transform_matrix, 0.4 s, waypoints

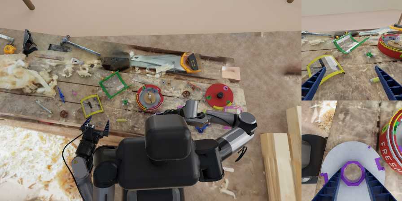R 228 -57 48, 2 50 -87, 100 -1 1, 45. L 241 317 130, 92 -26 -28, -27 -96 -1, 101. Camera -14 33 1271, 30 -2 -95, -5 -100 1
right matrix: 0.006 1.000 0.020 0.228 0.867 -0.015 0.499 -0.057 0.499 0.014 -0.867 0.048; gripper: 0.045
left matrix: 0.269 -0.275 0.923 0.241 -0.082 -0.962 -0.262 0.317 0.960 -0.006 -0.281 0.130; gripper: 0.101

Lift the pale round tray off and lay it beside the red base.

right matrix: 0.008 1.000 0.015 0.226 0.866 -0.015 0.500 -0.057 0.500 0.009 -0.866 0.029; gripper: 0.000
